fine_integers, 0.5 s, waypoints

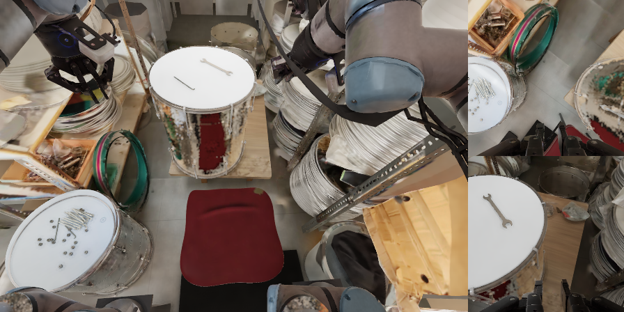R 513 -171 480, 53 14 -84, 23 -97 -2, 24. L 490 292 449, 1 2 -100, 58 -81 -1, 19. Camera 68 -1 771, 57 -7 -82, -7 -100 4
51272,-17059,48021,-29115,-3272,-8678,2403,48982,29164,44880,-29757,-9528,-245,1882

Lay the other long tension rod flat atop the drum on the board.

44360,-23941,48408,-30379,105,-8167,2426,36832,40491,33266,-30566,-6821,-189,1832
